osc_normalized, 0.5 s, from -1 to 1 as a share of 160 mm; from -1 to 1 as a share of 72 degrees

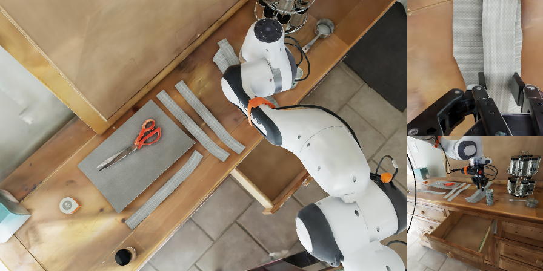R 762 -4 39, 9 3 -100, -22 97 0, 32. Camera 356 275 1160, 23 -8 -97, -31 -95 0

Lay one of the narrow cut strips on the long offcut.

[0.000, -0.002, 0.001, 0.000, 0.000, 0.000, 1.00]
